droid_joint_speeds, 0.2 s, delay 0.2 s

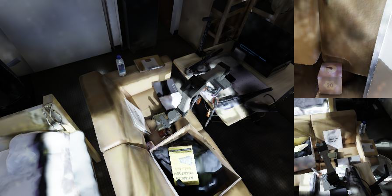R joints 8 174 85 61 3 0, 534 63 -251, 88 7 -47, 9 -100 3, 74. Camera 853 442 877, -29 -51 -81, -87 49 0

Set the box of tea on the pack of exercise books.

[0.01, 0.12, 0.22, -0.10, 0.01, 0.00, 0.01]
